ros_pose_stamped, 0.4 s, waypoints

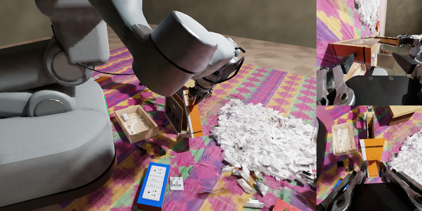R 381 -115 211, 1 49 -87, 100 0 1, 24. L 389 130 159, 0 -94 -35, 0 -35 94, 100. Camera -5 -793 663, 28 81 -51, 95 -32 0
right_pose: {position: {x: 0.3810, y: -0.1150, z: 0.2110}, orientation: {x: -0.683, y: -0.685, z: -0.183, w: 0.176}}
right_gripper: {position: 0.0243}
left_pose: {position: {x: 0.3889, y: 0.1299, z: 0.1586}, orientation: {x: 0.821, y: -0.001, z: 0.000, w: 0.571}}
left_gripper: {position: 0.1005}

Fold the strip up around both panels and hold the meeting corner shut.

right_pose: {position: {x: 0.3816, y: -0.0601, z: 0.2157}, orientation: {x: -0.682, y: -0.686, z: -0.184, w: 0.176}}
right_gripper: {position: 0.0235}
left_pose: {position: {x: 0.3890, y: 0.1296, z: 0.1588}, orientation: {x: 0.821, y: -0.001, z: 0.000, w: 0.571}}
left_gripper: {position: 0.0997}
